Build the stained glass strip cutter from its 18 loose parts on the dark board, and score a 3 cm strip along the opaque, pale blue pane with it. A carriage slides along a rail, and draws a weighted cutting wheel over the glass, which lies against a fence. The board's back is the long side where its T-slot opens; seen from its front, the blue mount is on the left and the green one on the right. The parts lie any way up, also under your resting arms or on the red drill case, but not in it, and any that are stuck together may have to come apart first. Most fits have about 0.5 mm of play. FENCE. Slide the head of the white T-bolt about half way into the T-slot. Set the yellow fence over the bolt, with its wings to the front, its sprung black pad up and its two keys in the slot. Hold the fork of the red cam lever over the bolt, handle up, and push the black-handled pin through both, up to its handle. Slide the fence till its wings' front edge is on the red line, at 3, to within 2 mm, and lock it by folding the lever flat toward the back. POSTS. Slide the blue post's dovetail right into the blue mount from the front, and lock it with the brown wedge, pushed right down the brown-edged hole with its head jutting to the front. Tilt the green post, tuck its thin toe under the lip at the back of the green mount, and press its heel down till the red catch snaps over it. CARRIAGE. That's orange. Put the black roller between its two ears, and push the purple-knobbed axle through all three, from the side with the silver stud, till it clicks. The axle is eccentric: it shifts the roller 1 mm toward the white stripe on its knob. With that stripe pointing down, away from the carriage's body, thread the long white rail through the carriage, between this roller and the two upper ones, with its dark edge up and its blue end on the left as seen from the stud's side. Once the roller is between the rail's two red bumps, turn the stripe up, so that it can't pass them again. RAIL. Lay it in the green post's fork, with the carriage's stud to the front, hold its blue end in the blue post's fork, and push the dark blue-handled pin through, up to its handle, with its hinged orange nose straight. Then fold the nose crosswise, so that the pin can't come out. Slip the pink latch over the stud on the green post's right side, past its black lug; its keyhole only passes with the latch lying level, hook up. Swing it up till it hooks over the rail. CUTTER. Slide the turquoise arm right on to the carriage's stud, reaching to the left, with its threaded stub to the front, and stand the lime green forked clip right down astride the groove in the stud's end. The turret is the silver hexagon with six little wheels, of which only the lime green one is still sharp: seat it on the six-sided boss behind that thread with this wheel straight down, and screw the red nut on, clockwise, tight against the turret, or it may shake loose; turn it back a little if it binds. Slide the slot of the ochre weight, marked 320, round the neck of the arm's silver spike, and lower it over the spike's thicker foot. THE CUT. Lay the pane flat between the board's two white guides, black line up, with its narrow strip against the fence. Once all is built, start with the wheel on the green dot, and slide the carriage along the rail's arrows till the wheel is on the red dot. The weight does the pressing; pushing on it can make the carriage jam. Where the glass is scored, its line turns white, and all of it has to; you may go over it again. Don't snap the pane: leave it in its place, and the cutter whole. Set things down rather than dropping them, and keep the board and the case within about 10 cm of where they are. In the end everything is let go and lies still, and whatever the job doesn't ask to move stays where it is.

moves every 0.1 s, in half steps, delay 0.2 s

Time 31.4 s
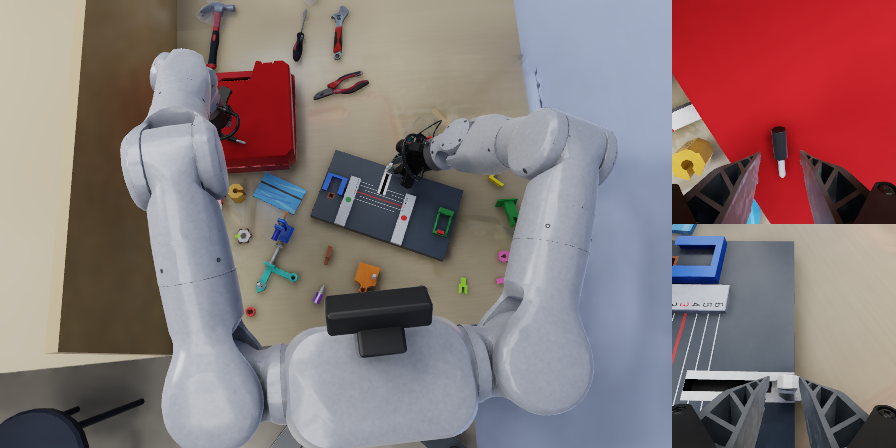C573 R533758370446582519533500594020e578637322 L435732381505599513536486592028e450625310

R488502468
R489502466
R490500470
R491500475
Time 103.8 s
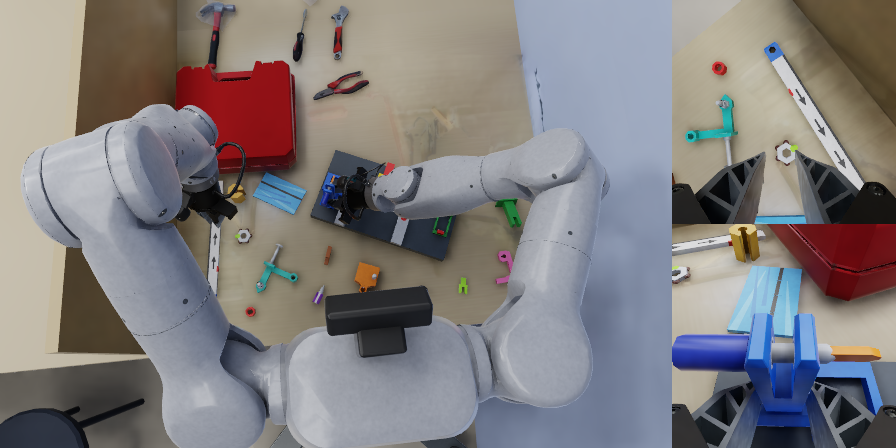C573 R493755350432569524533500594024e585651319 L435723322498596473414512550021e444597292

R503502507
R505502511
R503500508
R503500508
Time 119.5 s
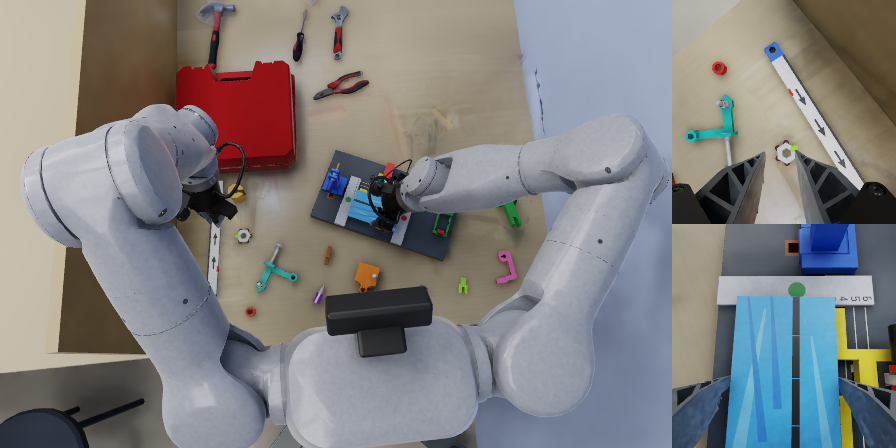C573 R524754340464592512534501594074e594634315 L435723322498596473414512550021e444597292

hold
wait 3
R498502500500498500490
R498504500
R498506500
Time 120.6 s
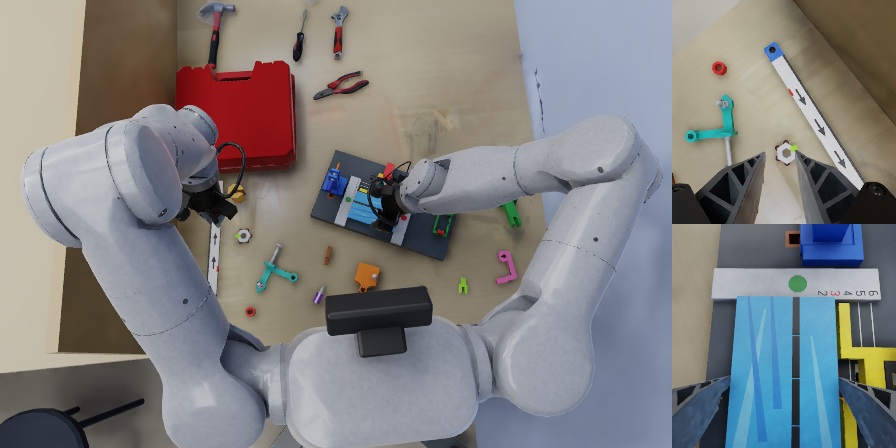C573 R524757340464592512533501594074e593636316 L435723322498596473414512550021e444597292

R498504500
R500504502
R500506500
R500504502
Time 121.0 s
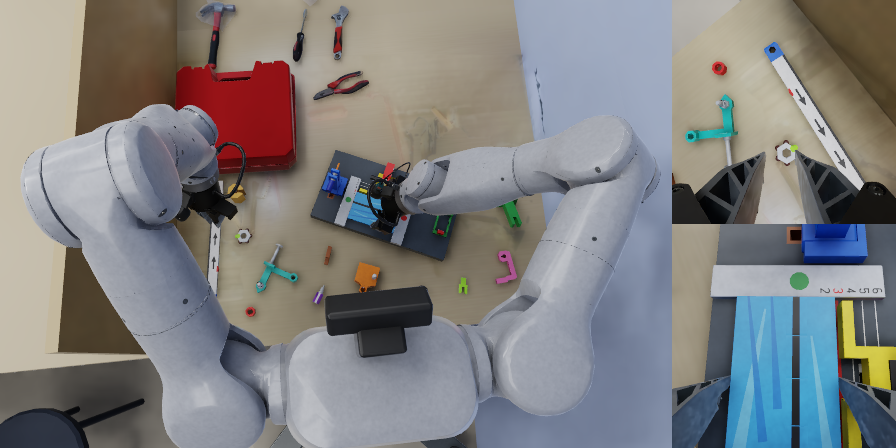C573 R524758340464592512533501594074e592636316 L435723322498596473414512550021e444597292

hold
R501500504
hold
R501498504
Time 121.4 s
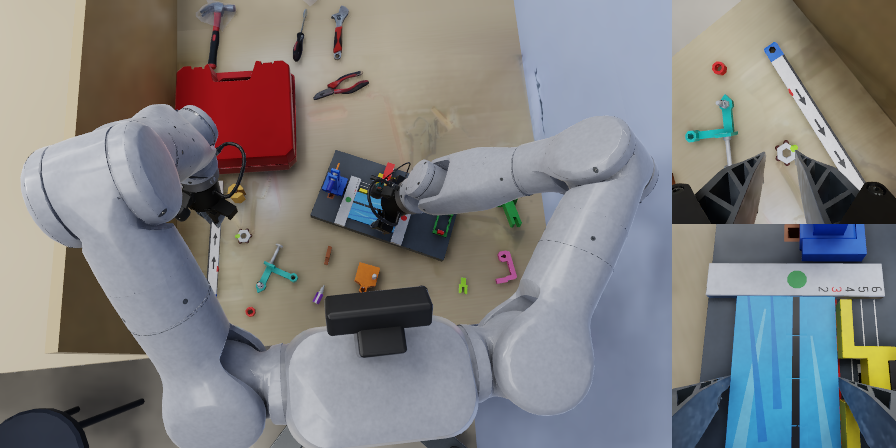C573 R524758340464592512533501594074e592637316 L435723322498596473414512550021e444597292

R501498504
R501498504
R501498504
R501498504
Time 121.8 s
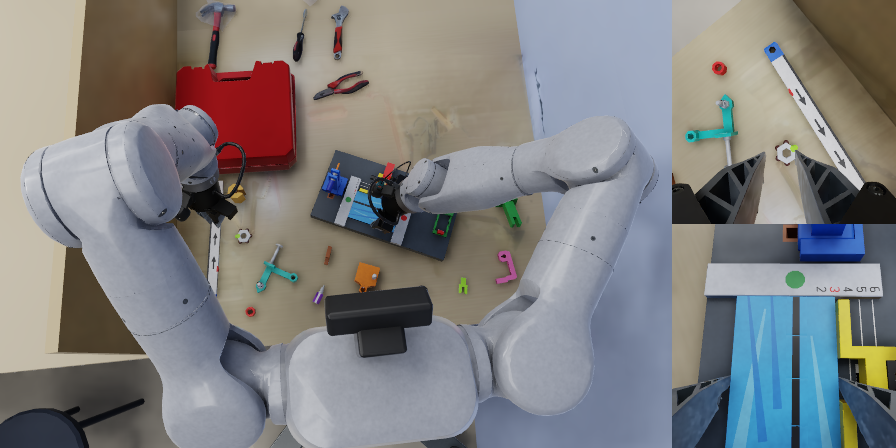C573 R524758341464592511533501594074e592637316 L435723322498596473414512550021e444597293

R501500504
R501500504
R501500504
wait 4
R500500502502500500514 L526514500497498504507
R500500502502500500510 L553530497495494505507
R500500502502500500508 L568538493493496505505
L541524494495498503500
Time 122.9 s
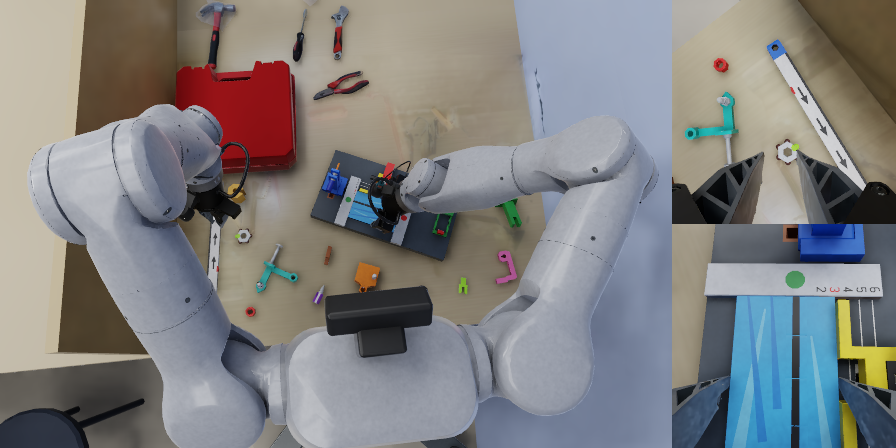C573 R524758341464592512533501594078e592637316 L438724322497596472413511547024e446598294

R503490494 L541524496495498503500e551516523
R507478493 L553530497495494505500e567522528
R511474491 L559538496495496509500
R507484493 L539524497495498505500
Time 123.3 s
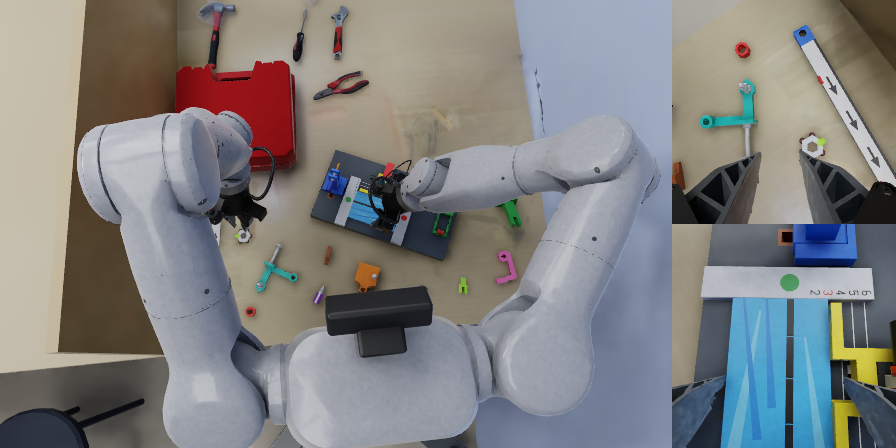C573 R525757342463592513533500594082e593636316 L449730321496595469411510543027e454601299

R507484493 L543524496495498503500
R510480489 L555530498495494505500
R512476490 L566538493493496507500e566538519
R507484493 L541526496495498503500e543526512
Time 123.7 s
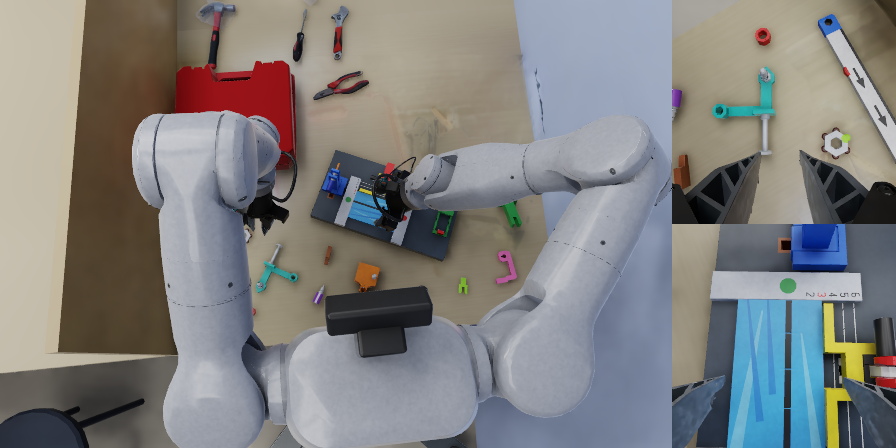C573 R526753341463592513533500594082e595632314 L459736321493594466408508539027e464606303

R517472492503492496460 L539526497497498504500
R530458490505482491460 L553530497495494505500
R535446493508480489472 L566536493493494507500
R523464495505488493491 L543526498497498504500
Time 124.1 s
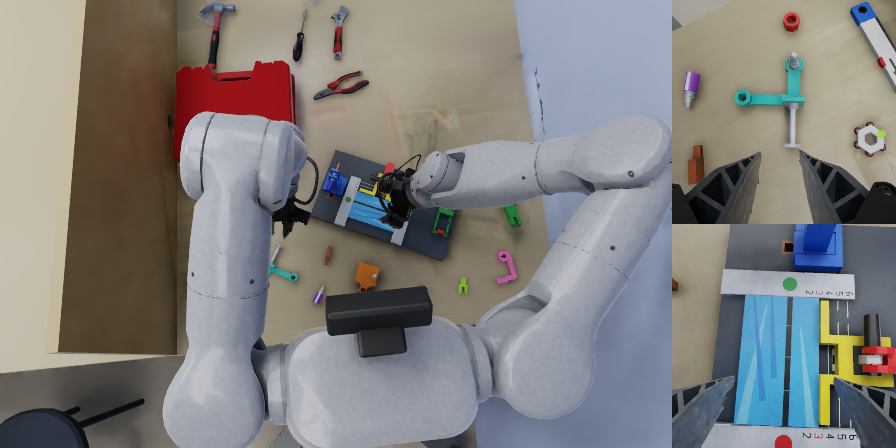C573 R530748340465593513528498596059e598628311 L469741320492592463407506535027e473612306

R521468495505488495500 L541526498497498504500e502528512
R530462490505482491500 L553530497495494505500e504538515
R535452493508480489500 L572536492493494503500
R521468495505488493500 L545526496
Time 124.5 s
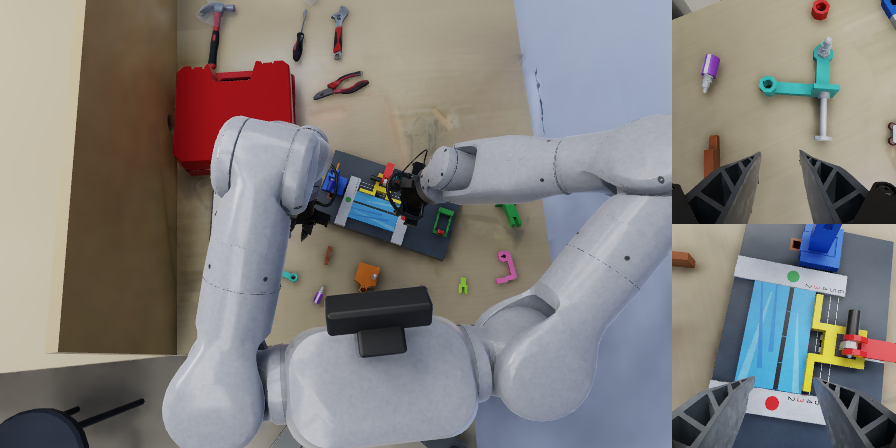C573 R536739340470595513515491598040e600619306 L480748320489591459405503531027e480620308

R521476495505488493500 L541526498495498503500e507536509
R530478490505482491500 L551530499495494505500e509548511
R536474491506480489500 L572538494493492503500
R521482493503488494500 L545526494495496503500
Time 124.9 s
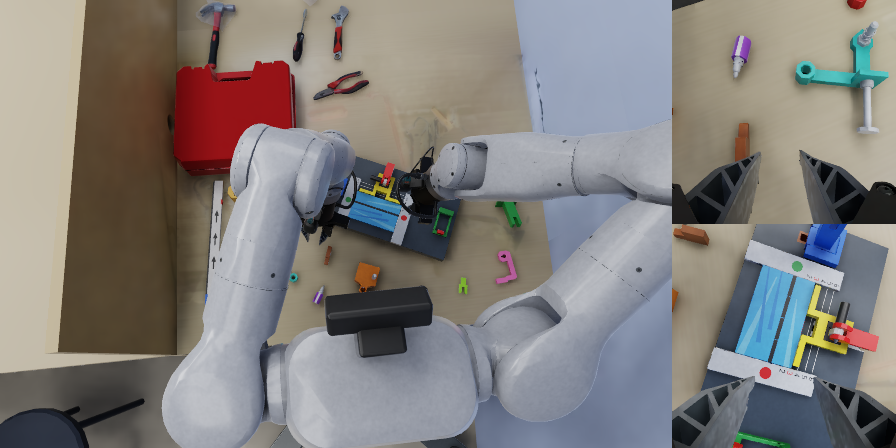C573 R541733339474595515504486599040e601614302 L489752319488589457404500528027e483627309

R529482492507484491500 L512512498e487518508
R546480488510472485500 Le464506513
R552480487510468483500 L508500499
R554484491513470482500 L506500499
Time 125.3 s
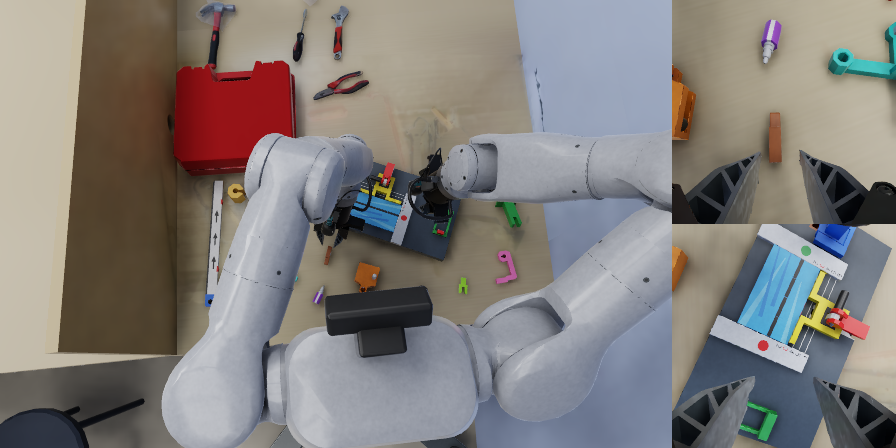C573 R548729339479596517489481598040e602608298 L495756319486588455403498526027e486633310

R554488489513470482500
R552490487511468481500 Le462506511
R552494487510468483500e481466479 Le452508513
R554496487510470483500 L510500497
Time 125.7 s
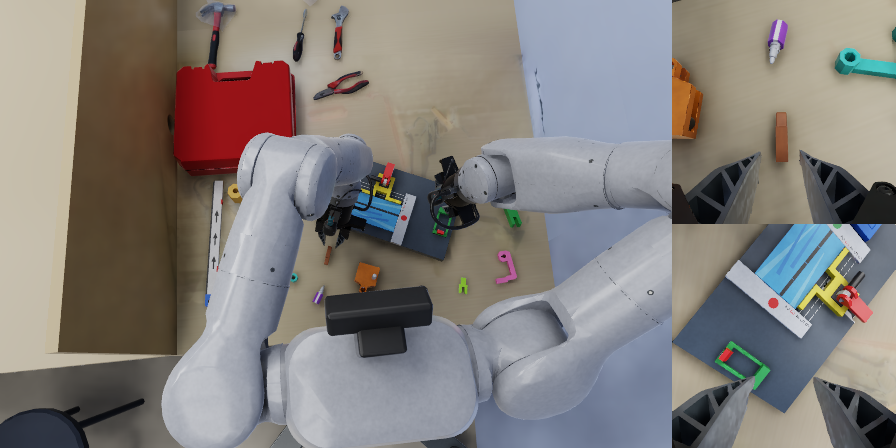C573 R559726338487597522464475590040e601601292 L496756319486588454403499526027e483634311

R558498488511470481500
R554500487513468482500
R555502485511470481500 L496500501e456512510
R555504485511470481500 Le452514509
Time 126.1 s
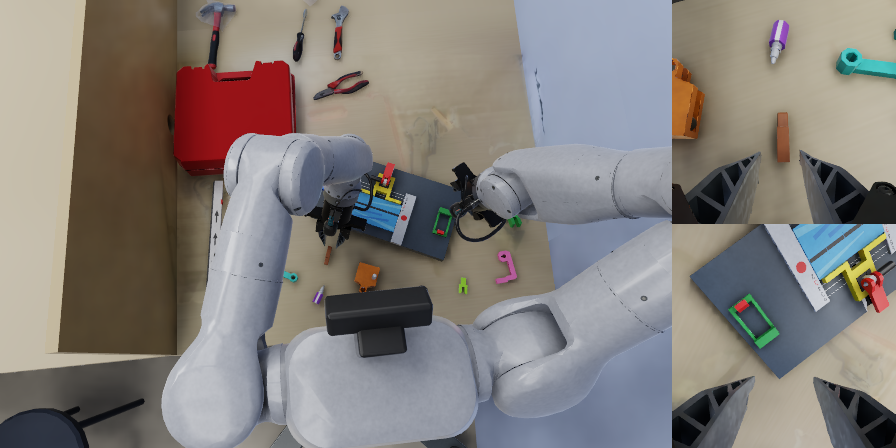C573 R570725337493595529441472576040e598596288 L496756318488588454403500525027e478635312

R554506487511470481500 L507500497
R555508484510470483500
R557512484510470483500 L495500503
R557516484511472481500 L495500503e469512506
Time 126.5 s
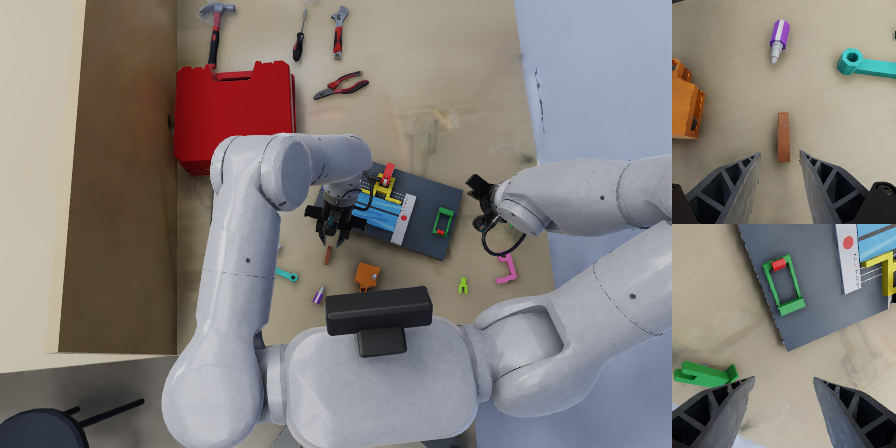C573 R580725336497593537422475557040e596593287 L497757318488588454403500525027e474636313

R555522484509470481500 Le467512505
R555526482509470481500 L504500499
R559534484511472481500
R557542482508470483500
